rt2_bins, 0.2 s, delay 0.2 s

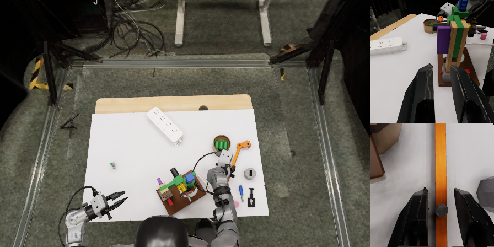R 332 -248 38, 39 -52 -76, -40 -84 36, 26. L 192 186 219, 47 -85 -25, -88 -48 0, 17. Camera 65 -42 1196, 38 0 -92, -3 -100 -1

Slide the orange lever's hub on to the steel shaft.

0 127 128 128 131 127 125 255 128 128 128 128 128 128 205
